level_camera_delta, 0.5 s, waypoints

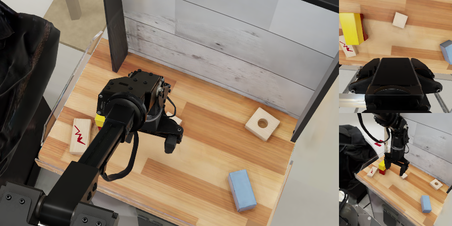R -30 798 279, 1 100 -8, 96 -3 -27, 56. Camera 908, 0 93 37, 100 0 0

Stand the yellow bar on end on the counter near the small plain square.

R442521584480500509500
